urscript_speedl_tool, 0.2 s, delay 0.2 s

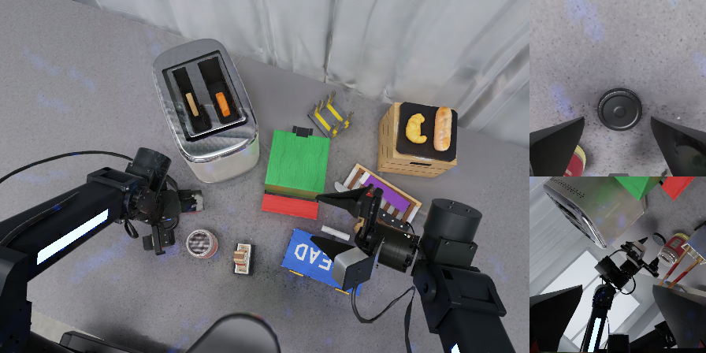R 92 562 78, -85 36 39, -3 71 -71, 81. L -221 761 110, -1 100 -2, -22 2 98, 73. Camera 797, 0 97 26, 100 0 0

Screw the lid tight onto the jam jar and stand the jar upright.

speedl(in_tool([0.006, 0.019, 0.017, 0.33, 0.11, 0.30]), a=5) # right
rq_move(6) # right
speedl(in_tool([-0.037, -0.043, -0.121, -0.04, -0.03, -0.03]), a=5) # left
rq_move(29) # left
